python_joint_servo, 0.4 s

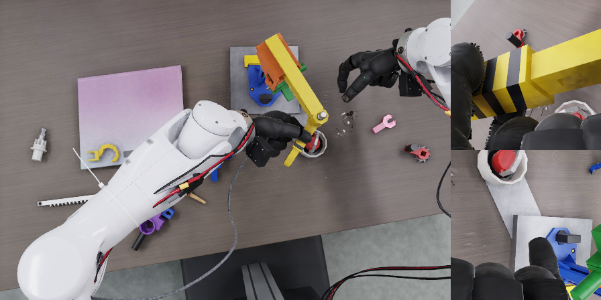R joints -15 -45 5 -56 26 11 65, 493 -231 207, -41 84 -35, -46 14 88, 48, tips -2 -111 200, 5 -176 197, -3 -123 118, 10 -123 107, 23 -120 99. L joints 16 -67 6 -78 -95 42 -8, 420 -124 228, -22 -98 3, -1 -3 -100, 23, tips -19 123 196, -19 156 194, -27 122 116, -12 121 111, 6 120 104. Camera 347 50 1167, 8 -1 -100, -16 -99 0
right.servo_j([-0.265, -0.793, 0.083, -0.973, 0.455, 0.188, 1.140])
right.gripper.move(0.048)
right.move_thumb(-0.002, -0.111, 0.200)
right.move_index(0.005, -0.176, 0.197)
right.move_middle(-0.003, -0.123, 0.118)
right.move_ring(0.010, -0.123, 0.107)
right.move_little(0.023, -0.120, 0.099)
left.servo_j([0.285, -1.162, 0.099, -1.365, -1.662, 0.726, -0.139])
left.gripper.move(0.023)
left.move_thumb(-0.019, 0.123, 0.196)
left.move_index(-0.019, 0.156, 0.194)
left.move_middle(-0.027, 0.122, 0.116)
left.move_ring(-0.012, 0.121, 0.111)
left.move_little(0.006, 0.120, 0.104)

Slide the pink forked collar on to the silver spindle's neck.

right.servo_j([-0.288, -0.667, 0.040, -1.201, 0.293, 0.048, 0.976])
right.gripper.move(0.050)
right.move_thumb(-0.001, -0.111, 0.200)
right.move_index(0.006, -0.175, 0.197)
right.move_little(0.024, -0.120, 0.099)
left.gripper.move(0.000)
left.move_thumb(-0.020, 0.123, 0.196)
left.move_index(-0.020, 0.156, 0.194)
